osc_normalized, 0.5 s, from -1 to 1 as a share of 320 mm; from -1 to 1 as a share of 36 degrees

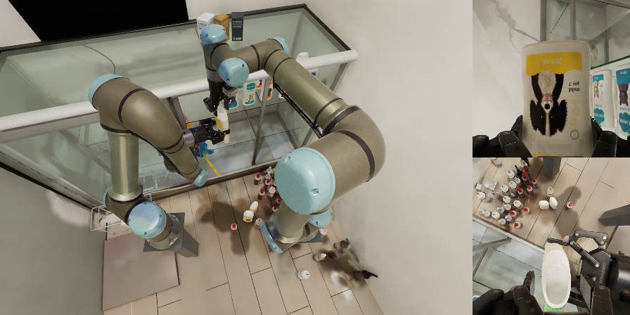R 418 31 1002, -1 0 -100, -64 77 0, 56. L 425 21 890, 49 -85 -19, 87 50 0, 70. Camera -197 1 1631, 52 -3 -86, -5 -100 1

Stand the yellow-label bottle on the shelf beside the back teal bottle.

[-0.001, 0.000, 0.051, 0.000, 0.000, 0.000, -0.28, 0.000, 0.000, 0.000, 0.000, 0.000, 0.000, 0.32]
